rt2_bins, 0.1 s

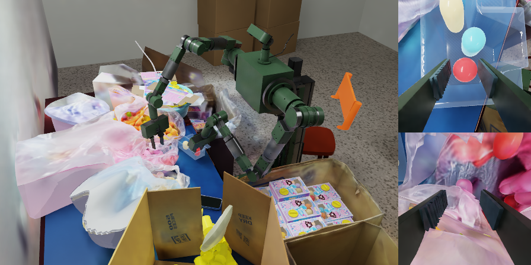R 515 -161 75, -4 8 -100, 91 42 0, 50. L 315 -86 40, 11 -44 -89, -95 -30 3, 42. Camera 874 1471 1286, -28 -78 -56, -94 34 0

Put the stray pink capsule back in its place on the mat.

0 127 126 126 127 127 128 108 128 128 128 128 128 128 134
